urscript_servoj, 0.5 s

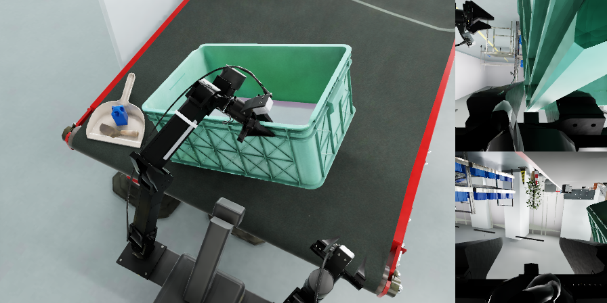R joints -19 6 5 0 0 0, 235 -330 222, 94 -32 -6, 32 95 -2, 85. L joints -16 113 134 -72 58 44, 368 -10 423, 7 -91 -40, 99 10 -5, 19. Camera -254 -177 1329, 48 23 -85, 45 -89 0
servoj([-0.3304, 0.1098, 0.0827, -0.0012, -0.0015, -0.0071]) # right
rq_move(0) # right
servoj([-0.2833, 1.9662, 2.3387, -1.2648, 1.0171, 0.7633]) # left
rq_move(197) # left

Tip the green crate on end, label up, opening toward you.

servoj([-0.3872, 1.9042, 2.1440, -1.1921, 0.9180, 0.8011]) # left
rq_move(255) # left
